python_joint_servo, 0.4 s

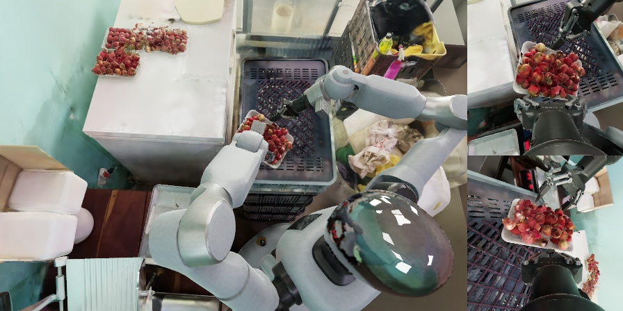R joints -133 -11 98 114 15 15 -47, 460 -193 361, 37 62 -70, 58 43 69, 0. L joints 100 82 -71 -113 -150 30 -2, 385 -76 347, 21 -32 -92, -83 -56 1, 98. Camera 108 225 1305, 31 -22 -93, -58 -81 0
right.servo_j([-2.330, -0.191, 1.703, 1.991, 0.254, 0.266, -0.822])
right.gripper.move(0.000)
left.servo_j([1.744, 1.439, -1.232, -1.971, -2.621, 0.518, -0.036])
left.gripper.move(0.098)

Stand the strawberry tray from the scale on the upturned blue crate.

right.servo_j([-2.325, -0.068, 1.699, 1.967, 0.226, 0.348, -0.855])
left.servo_j([1.873, 1.497, -1.350, -1.848, -2.611, 0.545, -0.087])
left.gripper.move(0.097)
